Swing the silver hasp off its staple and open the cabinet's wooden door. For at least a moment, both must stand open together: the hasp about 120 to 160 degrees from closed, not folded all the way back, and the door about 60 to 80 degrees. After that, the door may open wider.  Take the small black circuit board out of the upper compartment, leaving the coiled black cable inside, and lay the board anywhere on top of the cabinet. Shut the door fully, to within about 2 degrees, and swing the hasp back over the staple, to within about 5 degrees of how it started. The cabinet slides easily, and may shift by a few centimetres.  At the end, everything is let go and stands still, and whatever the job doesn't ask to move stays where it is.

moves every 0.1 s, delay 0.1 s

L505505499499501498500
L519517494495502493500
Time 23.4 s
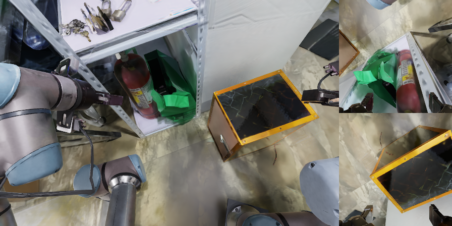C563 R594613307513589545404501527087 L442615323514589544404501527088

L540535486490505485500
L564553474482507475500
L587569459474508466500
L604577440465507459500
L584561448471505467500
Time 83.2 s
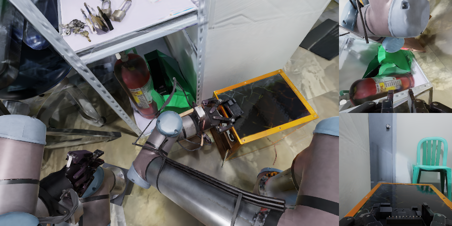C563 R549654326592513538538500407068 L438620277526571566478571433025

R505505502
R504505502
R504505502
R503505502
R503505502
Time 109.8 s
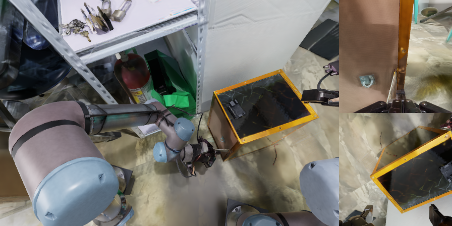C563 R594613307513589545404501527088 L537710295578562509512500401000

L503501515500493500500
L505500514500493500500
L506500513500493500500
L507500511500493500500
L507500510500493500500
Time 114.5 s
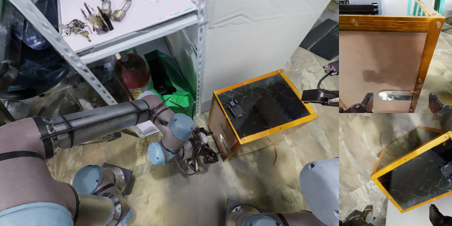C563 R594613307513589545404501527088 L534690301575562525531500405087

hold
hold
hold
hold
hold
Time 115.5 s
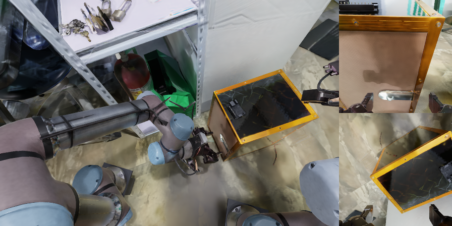C563 R594613307513589545404501527088 L534690301575562525531500405087

done
